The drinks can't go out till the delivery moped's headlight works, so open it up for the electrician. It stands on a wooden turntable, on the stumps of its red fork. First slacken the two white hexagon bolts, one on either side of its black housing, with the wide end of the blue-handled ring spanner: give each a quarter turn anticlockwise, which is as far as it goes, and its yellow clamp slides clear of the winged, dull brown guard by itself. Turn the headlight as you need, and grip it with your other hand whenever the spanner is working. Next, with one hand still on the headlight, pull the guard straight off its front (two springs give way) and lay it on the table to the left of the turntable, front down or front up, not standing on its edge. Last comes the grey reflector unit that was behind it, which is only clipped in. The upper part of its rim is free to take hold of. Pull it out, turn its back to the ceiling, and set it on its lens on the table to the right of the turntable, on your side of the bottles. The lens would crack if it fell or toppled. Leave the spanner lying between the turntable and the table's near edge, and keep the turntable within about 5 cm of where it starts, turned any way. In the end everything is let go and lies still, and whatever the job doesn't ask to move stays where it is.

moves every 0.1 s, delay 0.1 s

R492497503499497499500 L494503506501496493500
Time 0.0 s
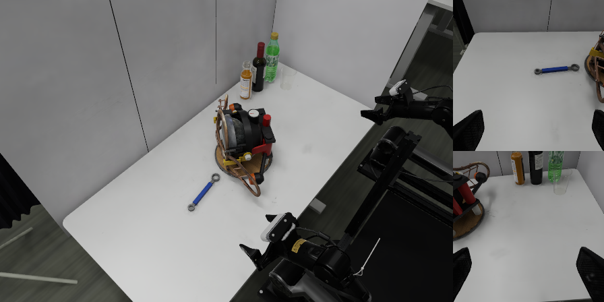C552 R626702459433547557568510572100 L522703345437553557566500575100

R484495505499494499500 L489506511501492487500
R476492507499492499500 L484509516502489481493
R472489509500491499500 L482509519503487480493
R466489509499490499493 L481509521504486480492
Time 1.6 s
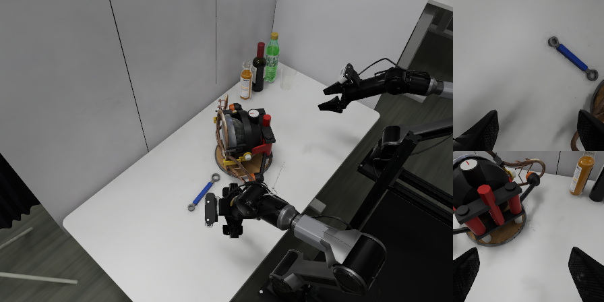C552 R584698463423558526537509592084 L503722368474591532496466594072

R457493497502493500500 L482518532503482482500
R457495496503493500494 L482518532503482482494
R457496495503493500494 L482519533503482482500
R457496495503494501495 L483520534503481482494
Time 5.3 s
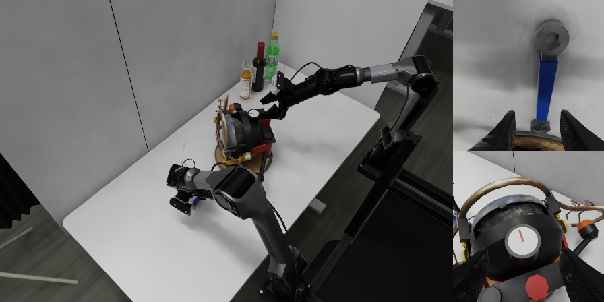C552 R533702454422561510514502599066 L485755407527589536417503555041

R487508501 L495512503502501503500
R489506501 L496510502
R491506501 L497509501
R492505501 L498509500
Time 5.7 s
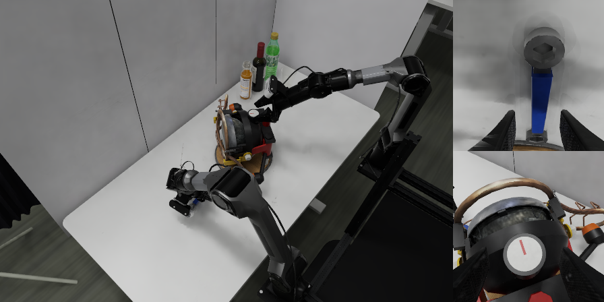C552 R529706455422562510514502599066 L484759408526589538417501555041

R493504501 L498508499
R494504501 L499508499
R494504501 L499509499
R495503501 L499508499
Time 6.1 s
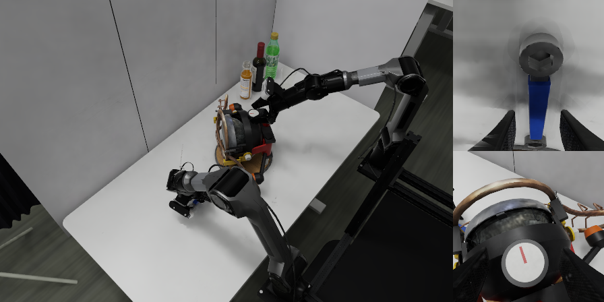C552 R526707455422561510514502599066 L483761408526589538417501556041

R497501501 L500506498
L500504498
L500503498
L500503499
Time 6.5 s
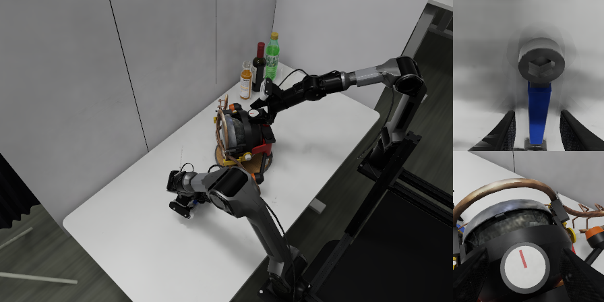C552 R526708455422561510514502599066 L483762408526589538417501556041

R500500501500500500460 L500503499499500501460
R500500501500500500460 L500502499500500501460
R500500501500500500473 L501502499499500500475
R500500500500500500484 L501502499499500500486
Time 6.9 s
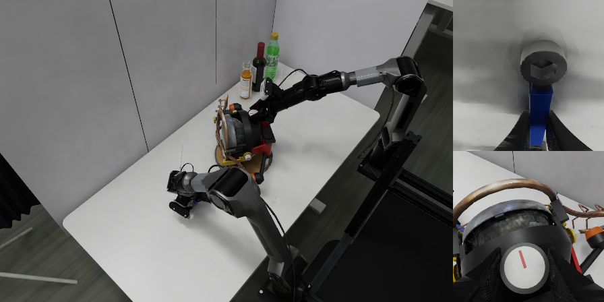C552 R525708455422561510514502599041 L483762408525589538417500555015

R500500500500500500484 L501502499499500500486
R500500500500500500484 L500501498500500500486
L500501498
L501501498
L501501499
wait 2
L498488495
L495475491
L491463487501503503490
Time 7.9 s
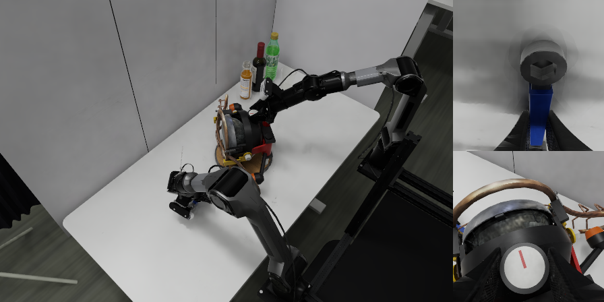C552 R525708455422561510514502599041 L483762407525589538417500555015

L488452488504504507490
L488451491506505508490
L490451492508508512490
L492451491510511516490
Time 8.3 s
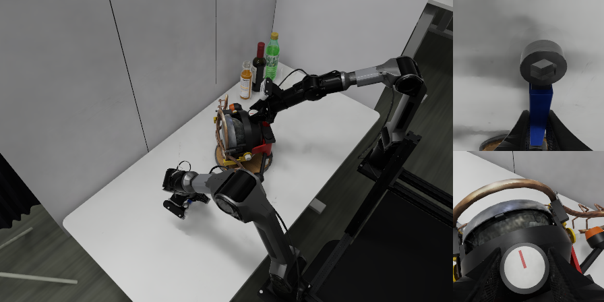C552 R525708455422561510514502599041 L480750403521590539419494558015

R500500501500496500490 L495452493511513519490
R499500501500492500490 L495454495511513521490
R499500500501488500490 L496457498512512522490
R498500499500487500490 L496458500512511523490
